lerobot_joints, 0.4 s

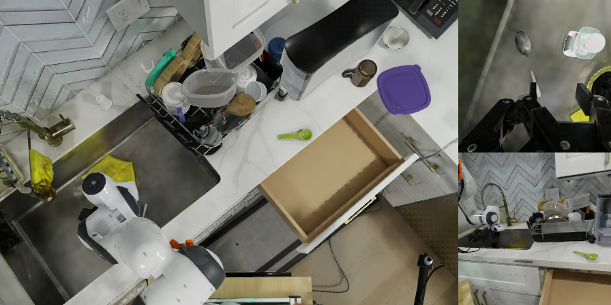R joints 27 19 16 -127 -1 140 71, 369 365 143, -16 -3 -99, 47 88 -10, 53. Camera 256 -7 1642, 21 0 -98, 0 -100 0
{"j1.pos": 26.8, "j2.pos": 19.3, "j3.pos": 15.7, "j4.pos": -127.1, "j5.pos": -0.9, "j6.pos": 140.3, "j7.pos": 70.8, "grip.pos": 60}

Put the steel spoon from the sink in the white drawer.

{"j1.pos": 16.4, "j2.pos": 27.7, "j3.pos": 19.8, "j4.pos": -123.9, "j5.pos": 4.8, "j6.pos": 138.5, "j7.pos": 48.6, "grip.pos": 60}
